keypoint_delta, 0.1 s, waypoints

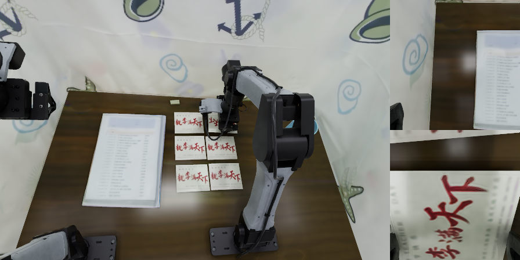R 185 679 414, 0 100 1, 0 -1 100, 89. L -300 397 252, -5 89 46, 100 2 7, 98. Camera 706, 10 87 47, 99 -12 0

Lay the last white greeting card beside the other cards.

R487495506504504515491497502 L500500500
